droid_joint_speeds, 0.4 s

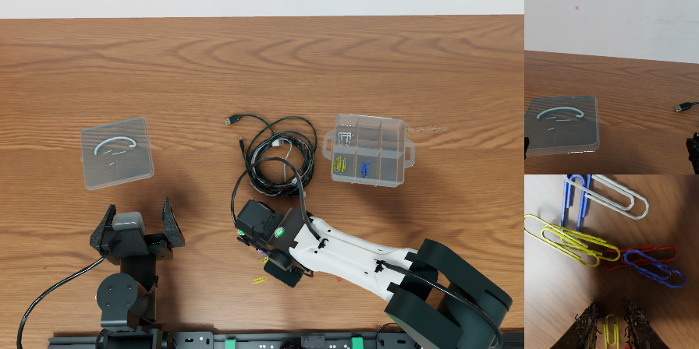R joints 58 105 61 -46 -1 -3, 169 3 13, -1 -1 -100, 86 -51 0, 13. L joints 1 1 1 -8 -5 -3, 240 270 166, 99 11 -13, 12 -99 2, 86. Camera 41 30 897, 34 3 -94, 1 -100 -3

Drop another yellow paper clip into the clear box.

[0.00, -0.11, 0.12, -0.11, 0.00, 0.00, 1.00, 0.00, 0.00, 0.00, 0.00, 0.00, 0.00, 0.01]
